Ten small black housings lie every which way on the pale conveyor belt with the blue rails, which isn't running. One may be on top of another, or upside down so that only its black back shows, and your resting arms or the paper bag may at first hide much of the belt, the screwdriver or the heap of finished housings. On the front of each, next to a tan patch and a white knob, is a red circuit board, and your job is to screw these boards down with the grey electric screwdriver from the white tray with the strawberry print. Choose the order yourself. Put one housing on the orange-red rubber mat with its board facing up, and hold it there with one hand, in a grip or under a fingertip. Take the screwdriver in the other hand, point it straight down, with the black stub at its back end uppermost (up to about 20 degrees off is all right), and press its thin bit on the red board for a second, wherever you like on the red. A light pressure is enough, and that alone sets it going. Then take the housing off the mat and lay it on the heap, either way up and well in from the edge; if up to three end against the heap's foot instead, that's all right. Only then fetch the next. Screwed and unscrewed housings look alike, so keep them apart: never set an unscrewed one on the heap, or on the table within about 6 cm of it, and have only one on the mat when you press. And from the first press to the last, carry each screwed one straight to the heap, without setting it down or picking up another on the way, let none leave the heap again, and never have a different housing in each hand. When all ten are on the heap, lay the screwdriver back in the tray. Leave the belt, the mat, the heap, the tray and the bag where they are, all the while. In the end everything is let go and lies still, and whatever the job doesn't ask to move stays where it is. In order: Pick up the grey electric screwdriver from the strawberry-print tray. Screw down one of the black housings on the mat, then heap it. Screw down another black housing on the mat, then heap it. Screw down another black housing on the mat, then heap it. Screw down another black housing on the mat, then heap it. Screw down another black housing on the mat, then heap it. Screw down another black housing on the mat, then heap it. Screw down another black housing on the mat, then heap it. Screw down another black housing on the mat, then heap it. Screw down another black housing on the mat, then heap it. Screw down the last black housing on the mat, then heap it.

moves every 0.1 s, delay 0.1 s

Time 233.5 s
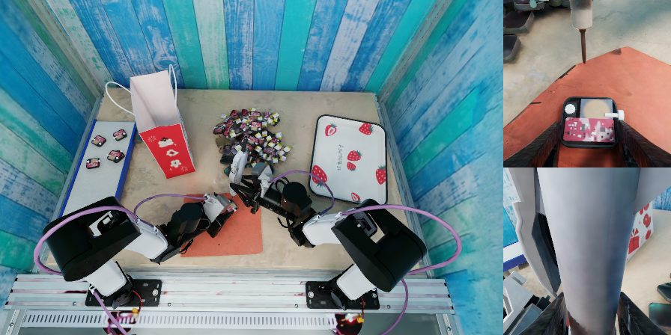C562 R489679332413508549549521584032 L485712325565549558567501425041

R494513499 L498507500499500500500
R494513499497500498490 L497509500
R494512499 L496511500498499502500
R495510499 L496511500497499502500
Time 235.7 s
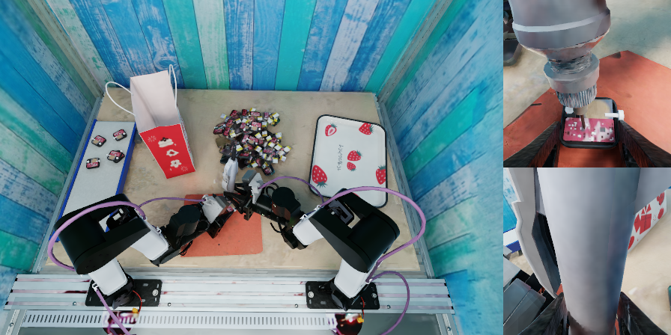C562 R484689330412514546548523585032 L485712325566545560567501425041

R504515496496500496490 L497511499496500504500
R505519495495500495490 L496511499496500504500
R505522494494500494490 L496511499496500504500
R506524494493500493490 L496511499496500504500
R506527493492500493490 L496511499496500504500
R507530492491500492490 L496511499496500504500
R508533492491500491490 L497510499496500503500
R507533492491500491490 L497509500497499503500
R507533492491500491490 L497509500497499503500
R507533491491500491490 L497509500497499503500
R508533492490500491490 L497509499497500503500
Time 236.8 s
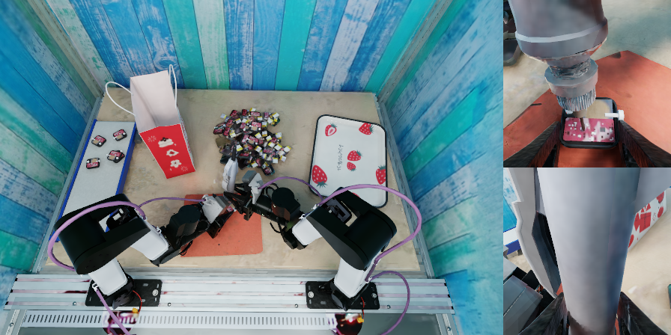C562 R484689330412514546548524584032 L485712325566545560567501425041

R508533492490500491490 L497509499497500503500
R507533491491500491490 L497509499497500503500
R507533491491500491490 L497509500497499503500
R508533492491500491490 L497509500497499503500
R508533492491500491490 L497509500497499503500
R507533491491500491490 L497509499497500503500
R508533491490500491490 L497509499497500503500
R508533491490500491490 L497509499497500503500
R508533491491500491490 L497509500497499503500
R508533491491500491490 L497509500497499503500
R508532492491500491490 L497509500497499503500
R508533491491500491490 L497509499497500503500
R508533491491500491490 L497509499497500503500
R508533491491500491490 L497509499497500503500
R508533491491500491490 L497509500497499503500
R506518496494500495490 L497509500497499503500
R503502500498501499490 L497509500497499503500
R502491503501502502490 L497509499497500503500
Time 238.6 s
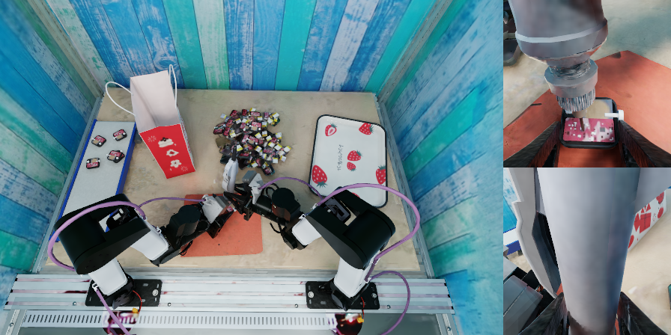C562 R484689330412513546548524584032 L485712325566545560567501425041

R503477506505503505490 L497509499497500503500
R503462510508503508490 L497509499497500503500
R503456511510503510490 L497509500497499503500
R509450510510504509490 L497509500497499503500
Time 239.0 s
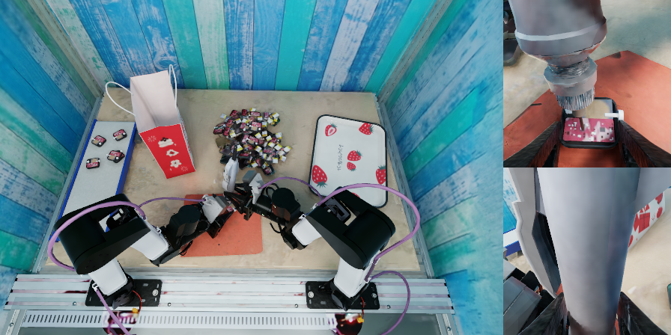C562 R484689331413513547549524584032 L485712325566545560567501425041

R514446508510503509490 L497509500497499503500
R524450502506503506490 L496504496492501508500
R531463493501501502490 L494499492488503513500
R531480483497499498490 L492486497488500512500
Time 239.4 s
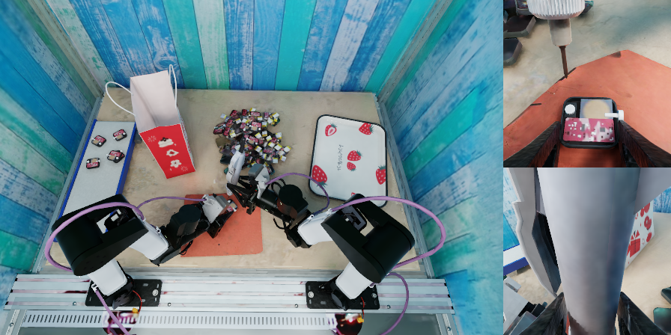C562 R488678333414505551551522583032 L485712325565548559567501425041

R527490477494496497490 L490474501491497509500
R522496476494494496490 L494464508496495504500
R521496476495494497490 L501455521501491499500
R520493477496494498490 L506449532505487496500
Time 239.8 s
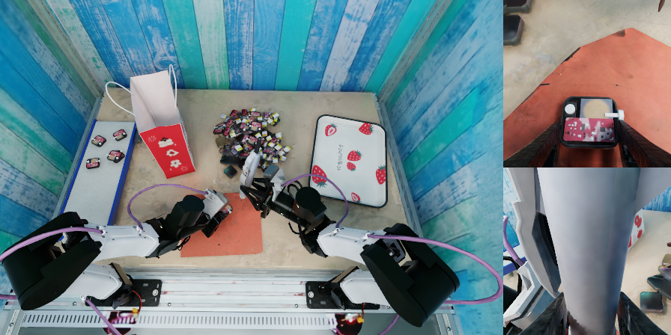C562 R497674328415509552553524582032 L481710323556564552567501426041

R519492477497494498490 L508446539507485495500
R515490480499495499490 L511443545509483493500
R512490482500495500490 L512441550510482492500
R511491484501496500490 L513443552511481492500
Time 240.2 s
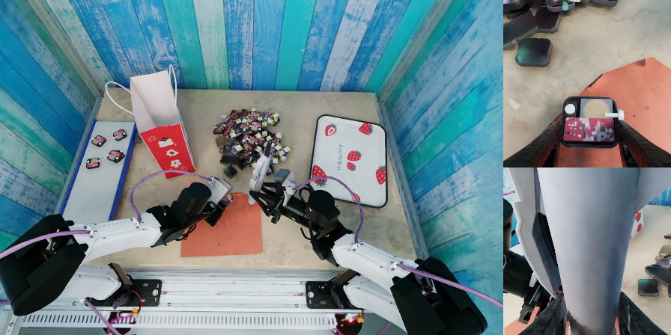C562 R503672323415511551552525582032 L482702331548567557575503434041

R509492487502496500490 L513451553510480493500
R507491490503496500490 L512457553509480493500
R505490491503496500490 L512458552509481493500
R504491491503496500490 L512459555510481493500
